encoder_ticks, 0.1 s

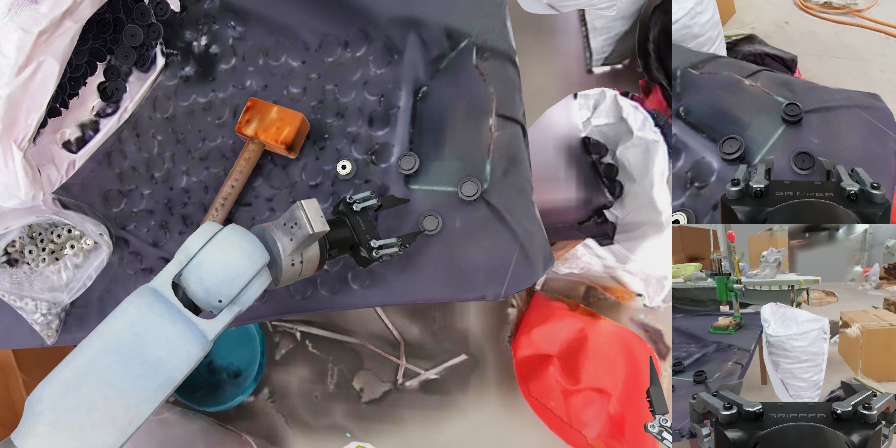R joints -97 80 33 129 10 -13 -5, 424 -197 127, 96 16 -23, 16 -99 -3, 103. L joints -17 -40 72 -81 -61 20 27, 583 126 30, 30 -57 -76, -89 -47 0, 47. Camera 448 -3 859, 14 27 -95, 3 -96 -27
944,2964,2422,3511,2158,1897,1989,103,1857,1588,2866,1132,1352,2276,2356,47

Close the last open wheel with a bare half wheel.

944,2964,2422,3511,2158,1897,1989,103,1862,1598,2868,1113,1352,2279,2344,47
